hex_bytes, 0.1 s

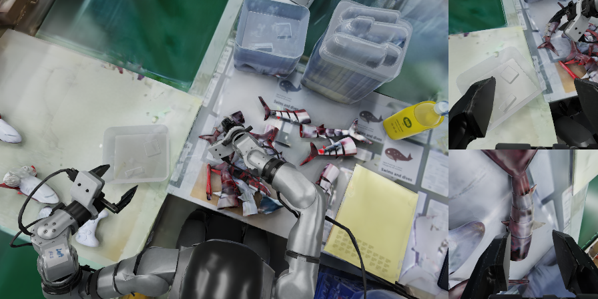R 30 805 234, -23 80 55, -57 -57 59, 42. L -230 627 57, 47 58 67, 83 -4 -55, 80. Camera 858, 2 98 20, 100 -2 0

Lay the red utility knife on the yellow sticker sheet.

8237FC70C8108127E17E5800800800800800800000
